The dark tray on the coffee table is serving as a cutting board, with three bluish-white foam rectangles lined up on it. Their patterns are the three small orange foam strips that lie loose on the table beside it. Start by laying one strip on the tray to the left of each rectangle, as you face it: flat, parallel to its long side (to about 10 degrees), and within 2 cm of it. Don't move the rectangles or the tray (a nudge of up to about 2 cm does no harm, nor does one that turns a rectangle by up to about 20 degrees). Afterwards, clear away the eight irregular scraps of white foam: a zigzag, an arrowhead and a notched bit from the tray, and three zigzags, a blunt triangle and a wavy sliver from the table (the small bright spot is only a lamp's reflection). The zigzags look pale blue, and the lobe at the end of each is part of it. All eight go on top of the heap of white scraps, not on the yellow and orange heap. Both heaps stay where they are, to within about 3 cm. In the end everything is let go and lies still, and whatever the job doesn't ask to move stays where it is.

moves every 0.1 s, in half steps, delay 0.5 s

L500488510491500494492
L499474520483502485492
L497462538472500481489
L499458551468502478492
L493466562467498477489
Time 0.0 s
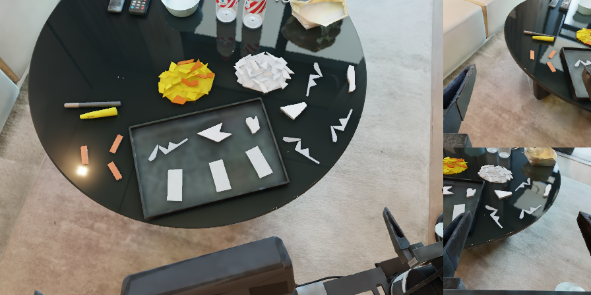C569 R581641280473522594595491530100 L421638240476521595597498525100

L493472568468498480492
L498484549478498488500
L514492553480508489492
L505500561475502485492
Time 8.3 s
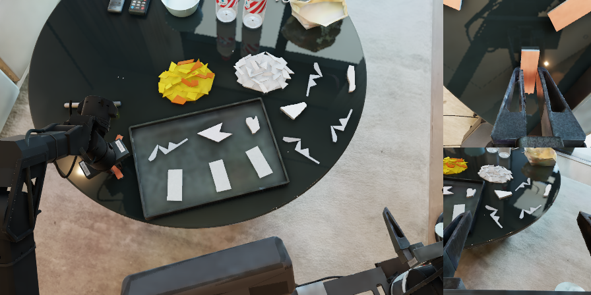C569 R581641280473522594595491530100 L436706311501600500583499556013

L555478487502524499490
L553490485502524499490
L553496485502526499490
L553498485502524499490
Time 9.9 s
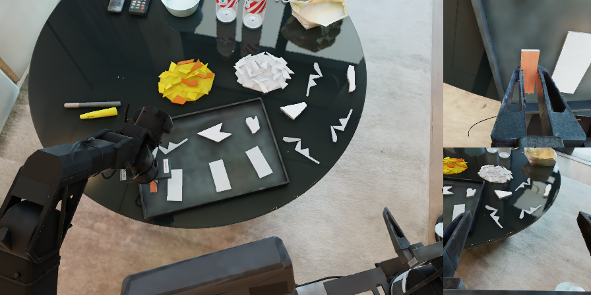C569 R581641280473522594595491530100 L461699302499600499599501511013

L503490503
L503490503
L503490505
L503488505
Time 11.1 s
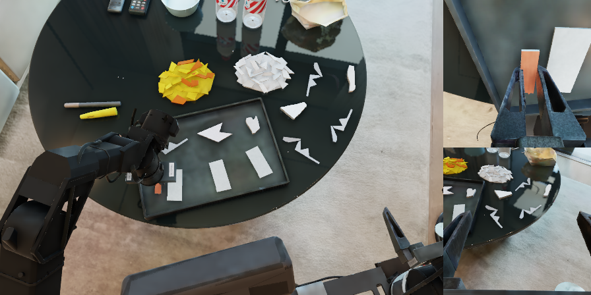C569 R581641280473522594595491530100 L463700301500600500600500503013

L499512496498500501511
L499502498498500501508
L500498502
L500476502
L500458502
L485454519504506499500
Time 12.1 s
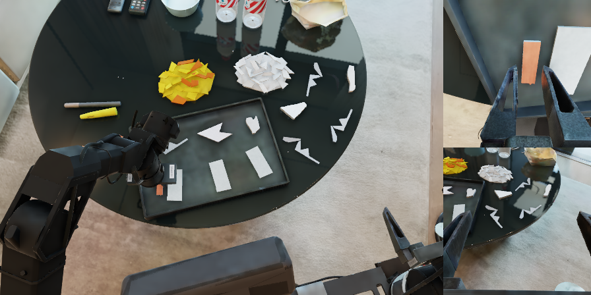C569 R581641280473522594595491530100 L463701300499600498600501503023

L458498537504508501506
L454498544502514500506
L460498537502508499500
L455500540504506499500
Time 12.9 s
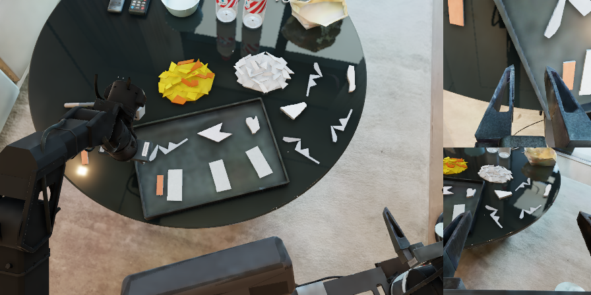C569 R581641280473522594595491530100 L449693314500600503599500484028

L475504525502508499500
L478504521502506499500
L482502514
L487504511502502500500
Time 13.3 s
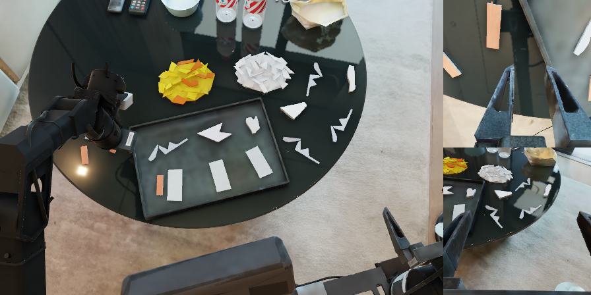C569 R581641280473522594595491530100 L441693321501600506597501475031

L487504511502504500500
L485504511500504498500
L485504511500504498500
L484504513
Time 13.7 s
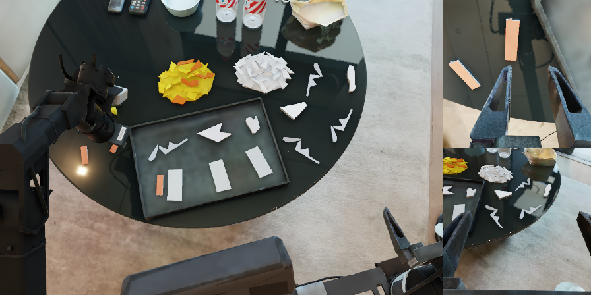C569 R581641280473522594595491530100 L437694325502600507596500471033

L490502508
L495502505
hold
hold
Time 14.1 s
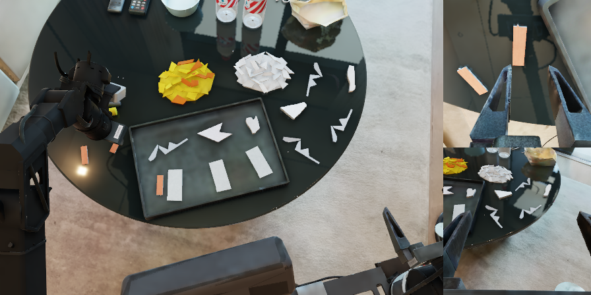C569 R581641280473522594595491530100 L435694327503600508594500467033

hold
hold
L496522501500502500500
L498544501
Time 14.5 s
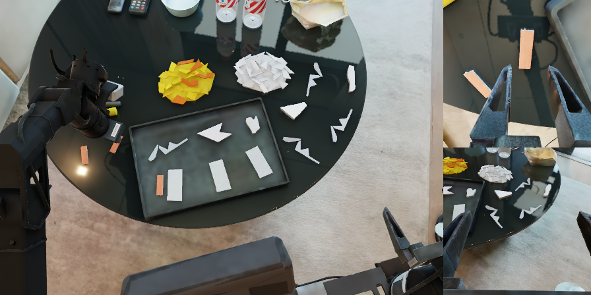C569 R581641280473522594595491530100 L434695328503600508594500466033

L499552498
L501548494
L500534498
L500526500
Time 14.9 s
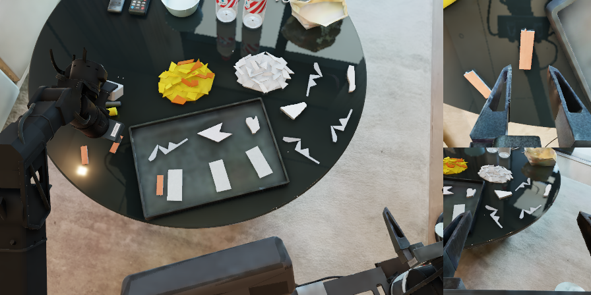C569 R581641280473522594595491530100 L434695328503600508594500466033

L498518500500502500466
L498512500500502500466
L499510498500500502481
L499508498500500502487
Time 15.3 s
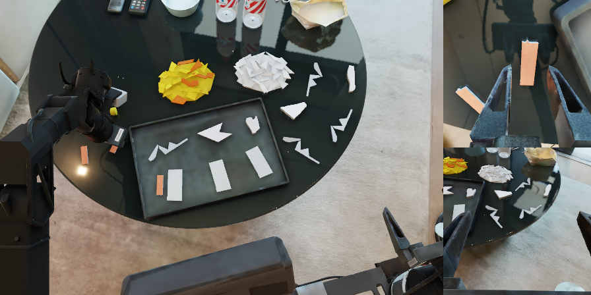C569 R581641280473522594595491530100 L434703328503600508594500466033

L500508498500500500487
L500510498500500500487
L500484498
L500458498
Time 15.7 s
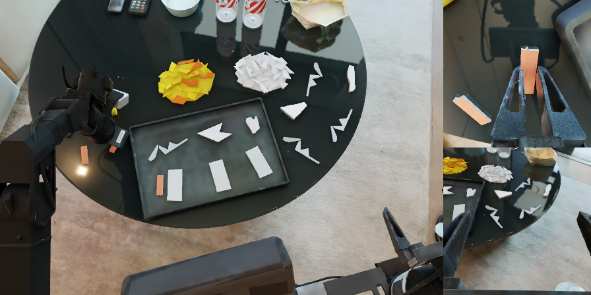C569 R581641280473522594595491530100 L434705329503600508594500465013

L500442498
L500434508
L500456508
L501482504
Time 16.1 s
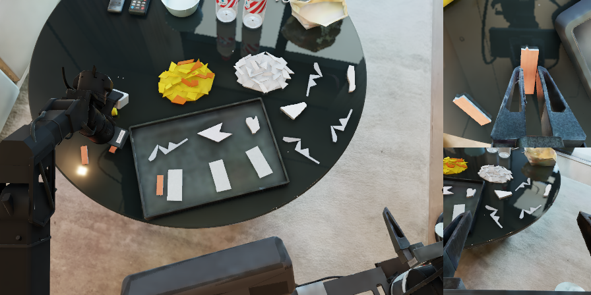C569 R581641280473522594595491530100 L434705329503600509594500465013

L502496500
hold
hold
L502496499
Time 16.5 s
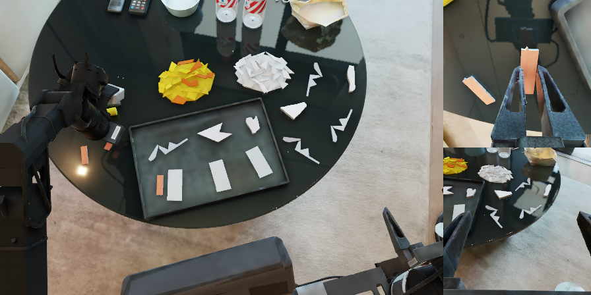C569 R581641280473522594595491530100 L433697328503600508594500465013

L502496500
hold
L523496491500492500490
L541494484500484500490
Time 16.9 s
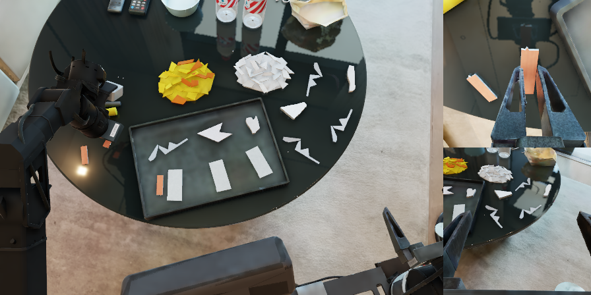C569 R581641280473522594595491530100 L433696329503600508594500465013

L564492475498482500490
L571492470498482500490
L563494472500486500490
L561496472500486500490
L563498470500482500490
L570498468500484500490
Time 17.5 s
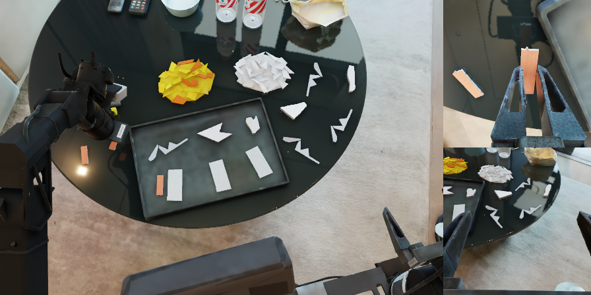C569 R581641280473522594595491530100 L439695327502600508596500473013

L572500467500486500490
L570500468500484500490
L569500470498484500490
L569502470500484500490
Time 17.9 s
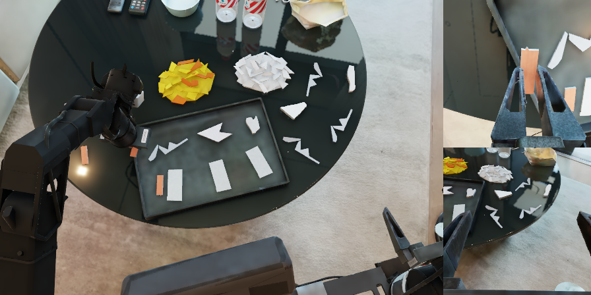C569 R581641280473522594595491530100 L451694322501600508599500486013

L569506470500484500490
L569508470500484500490
L569516470498484501490
L569518470500482502490
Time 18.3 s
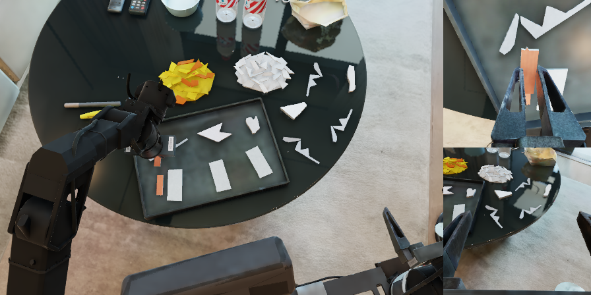C569 R581641280473522594595491530100 L465694316501600508600499499013

L557516477500486500490
L544522482500486500490
L536530486500482500490
L520530493500490500490
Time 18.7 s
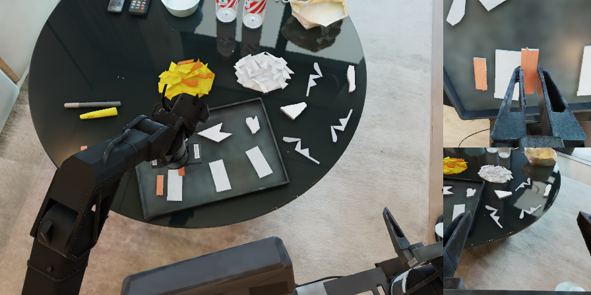C569 R581641280473522594595491530100 L480695309499600508599499514013

L509526496
L500514500500498500514
L498506501500498500511
L498502501500498500508
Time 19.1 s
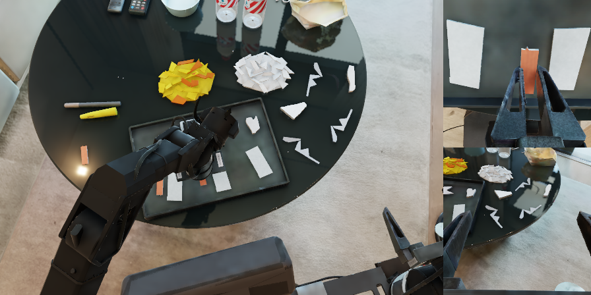C569 R581641280473522594595491530100 L490699305498600508596500527013

L498498501
L496478501
L496458501
L482454508500510500500
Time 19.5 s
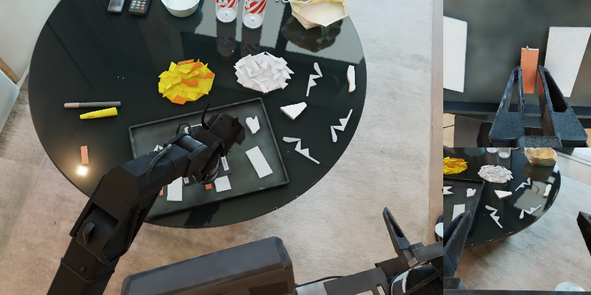C569 R581641280473522594595491530100 L492702305499600508596499527019

L465460516502522499500
L442476516500530500507
L426486514498534500507
L422490513496534499512
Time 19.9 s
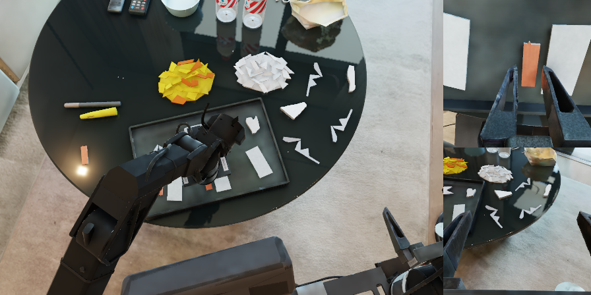C569 R581641280473522594595491530100 L491701304498600506596500527023

L420492513496534501509
L422494515498534501511
L424496516498534500508
L424496514498534500511
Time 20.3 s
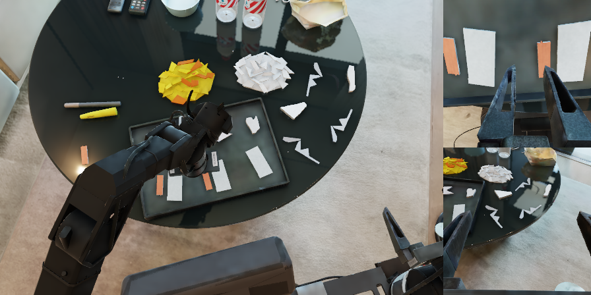C569 R581641280473522594595491530100 L484693307499600508600500508027

L424498514498534501508
L424498514498536501511
L424500514498536501508
L422500515498534501512
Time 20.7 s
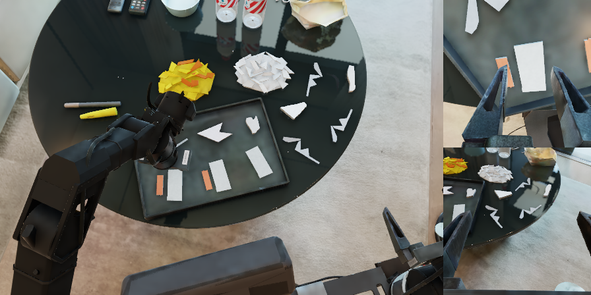C569 R581641280473522594595491530100 L468692310501600505597500476044

L424500516498534500508
L425500518500534500508
L424502516500534502505
L424506516498534501500
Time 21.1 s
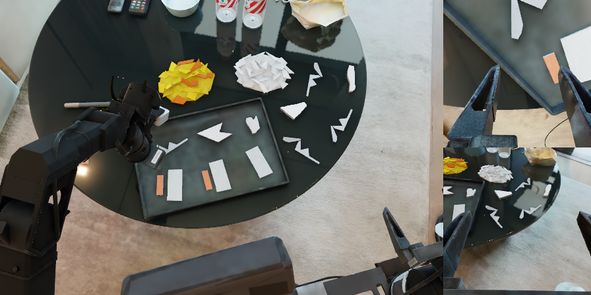C569 R581641280473522594595491530100 L456692313502600504588500452056

L424506516498534501500
L428508517500534502500
L436508515500528502500
L452506511500520502500
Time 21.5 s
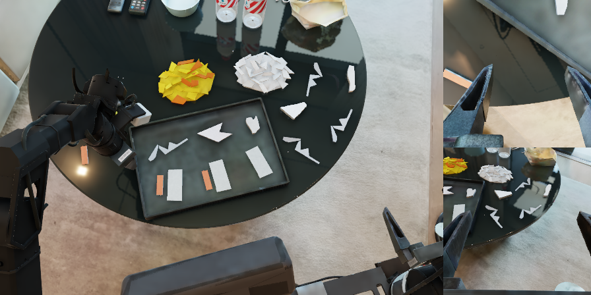C569 R581641280473522594595491530100 L442691316502600503571500429068

L461506509500518500500
L467504508500518500500
L467506506500516500500
L474506506500514500500
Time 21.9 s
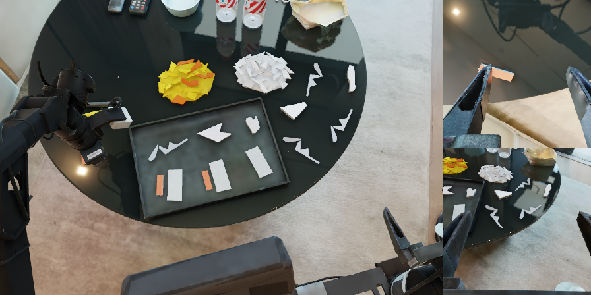C569 R581641280473522594595491530100 L427693319501600501547500412070

L481504503500508500500
L484504504500508502500
L483502502500512502500
L481504503500512500500
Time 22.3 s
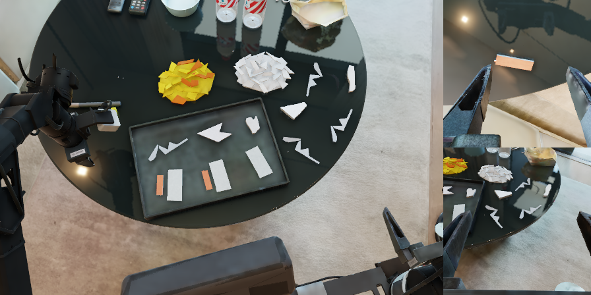C569 R581641280473522594595491530100 L421693320500600501536500407070

L479504503500510500500
L483504502500506500500
L492504500
L496502501
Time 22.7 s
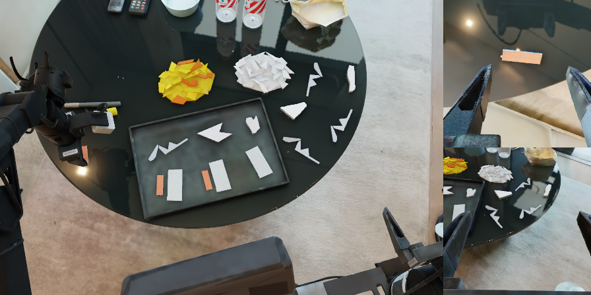C569 R581641280473522594595491530100 L419694321500600500527500404070

hold
hold
hold
hold
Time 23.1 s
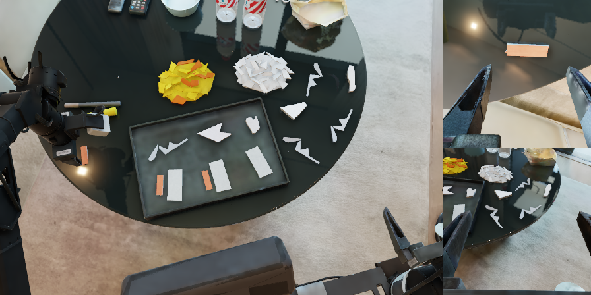C569 R581641280473522594595491530100 L416695321500600500521501402070

hold
hold
hold
L500522498500502502500
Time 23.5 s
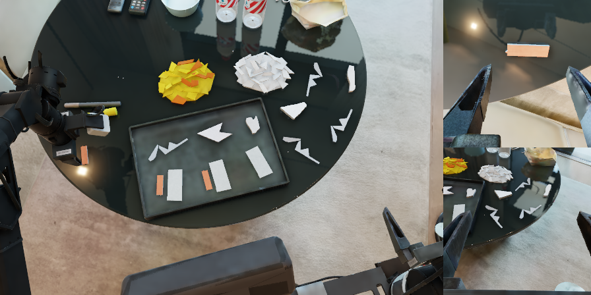C569 R581641280473522594595491530100 L416695322500600500521500402070

L500544498
L501552494
L502548492
L499534496
L499526498
L499518498500500500460
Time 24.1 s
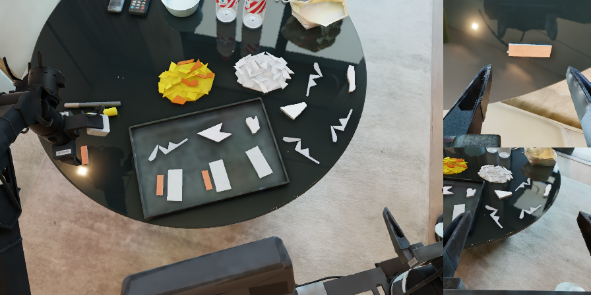C569 R581641280473522594595491530100 L415696322500600501521501402070

L499512498500500500460
L499508498500500500460
L499508498500500500460
L499508498500500500460
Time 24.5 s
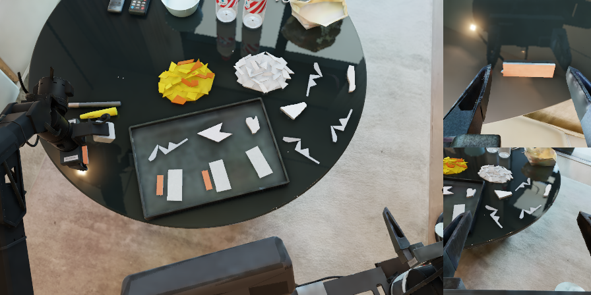C569 R581641280473522594595491530100 L416705321500600500520500402070

L498508500500500502460
L498484500
L500458498
L500442500
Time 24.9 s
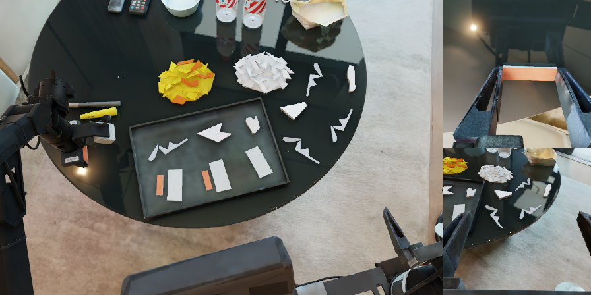C569 R581641280473522594595491530100 L416706321500600500520500402049

L500434508
L500458508
L501482504
L502496500
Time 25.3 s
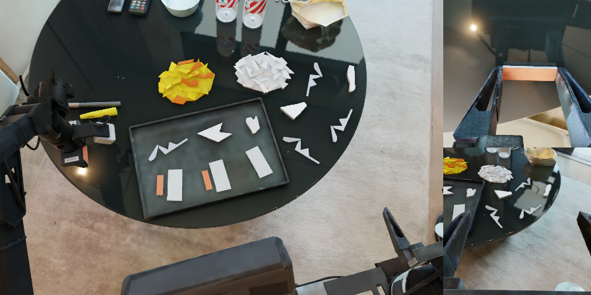C569 R581641280473522594595491530100 L416705321500600499520499402049

L504498499
L502498499
hold
hold
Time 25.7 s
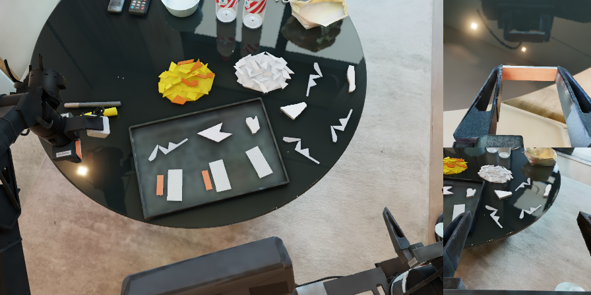C569 R581641280473522594595491530100 L415696321500600501520501402049

R495486503495496495500 L523494498501498496490
R488474505492492490500 L544492497501496494490
R485448511495488488500 L567490494502496492490
R483418518501488488500 L578492495502498492490
R483412518506490491500 L565494494501498494490
R484418523504490493493 L565494494501498494490
R483418525504490493494 L572494493501496494490
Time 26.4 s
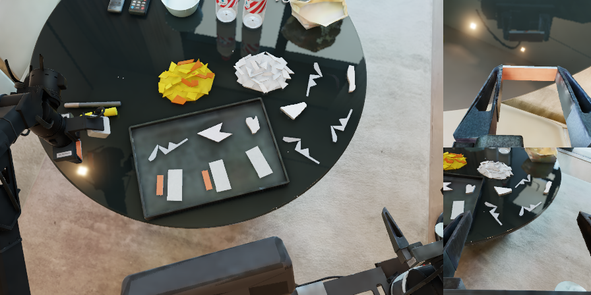C569 R580644280471529591594489533100 L418696321501600500522500402049

R481416528504488493500 L576494494502496492490
R480420532506490493500 L578494493502498492490
R477422533504488491500 L576494494501496494490
R484424537504492491500 L574496494501496494490
